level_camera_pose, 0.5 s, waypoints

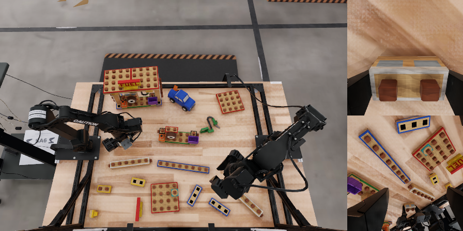R 147 803 124, -50 87 2, -55 -30 -78, 59. L -269 1032 334, 0 100 0, -80 0 -60, 63. Camera 1050, -1 91 42, 100 1 0
R537701281450587502445470422059 L433758333500600500420500440063

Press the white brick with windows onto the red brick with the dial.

R537701281450587502445470422058 L447738335500600500410500457050
